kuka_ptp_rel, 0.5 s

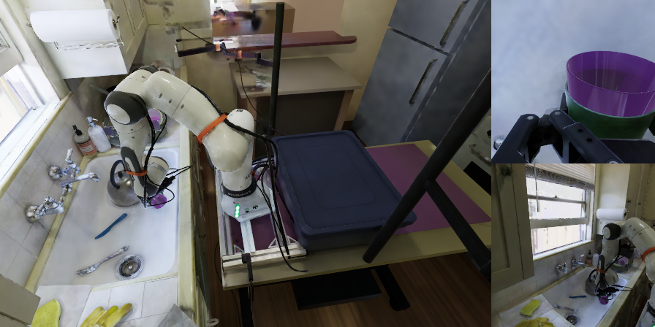R joints -19 53 -7 -128 0 182 25, 405 -231 -146, -3 -9 -100, 75 66 -8, 72. Camera 49 618 865, -10 -72 -69, -99 14 0

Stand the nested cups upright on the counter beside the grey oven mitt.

PTP_REL {A1 0.47, A2 -18.37, A3 4.72, A4 -8.33, A5 3.48, A6 -19.25, A7 -0.09}
GRIP(32.1)
